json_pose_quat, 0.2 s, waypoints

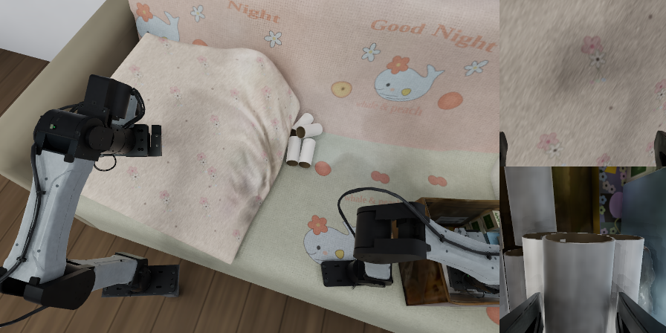R -16 -541 120, 21 -32 -92, -8 -95 31, 50. L 268 259 315, 49 1 -87, 0 -100 -1, 98. Camera -102 14 892, 46 -3 -89, -4 -100 1
{"right": {"position": [-0.016, -0.541, 0.120], "rotation": [0.160, 0.980, -0.024, 0.113], "gripper": 0.050}, "left": {"position": [0.268, 0.259, 0.315], "rotation": [0.006, -0.968, 0.003, -0.252], "gripper": 0.098}}

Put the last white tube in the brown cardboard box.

{"right": {"position": [-0.012, -0.539, 0.161], "rotation": [0.157, 0.981, -0.026, 0.115], "gripper": 0.049}}
